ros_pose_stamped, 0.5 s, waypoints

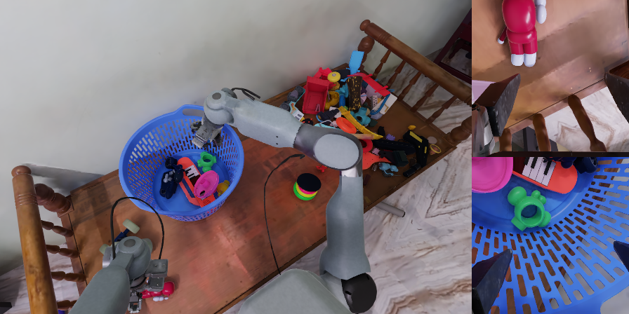R 672 -122 257, 36 12 -93, 80 48 37, 91. L 291 326 157, -14 31 -94, -89 38 25, 75. Camera 120 57 1081, 43 -26 -86, -52 -86 0
right_pose: {position: {x: 0.6722, y: -0.1223, z: 0.2567}, orientation: {x: 0.490, y: 0.850, z: 0.145, w: 0.129}}
right_gripper: {position: 0.0914}
left_pose: {position: {x: 0.2908, y: 0.3264, z: 0.1570}, orientation: {x: -0.531, y: 0.830, z: 0.170, w: 0.027}}
left_gripper: {position: 0.0754}

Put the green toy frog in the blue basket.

right_pose: {position: {x: 0.6530, y: -0.1245, z: 0.3402}, orientation: {x: 0.485, y: 0.843, z: 0.178, w: 0.150}}
right_gripper: {position: 0.0916}
left_pose: {position: {x: 0.2909, y: 0.3264, z: 0.1569}, orientation: {x: -0.531, y: 0.830, z: 0.170, w: 0.027}}
left_gripper: {position: 0.0759}
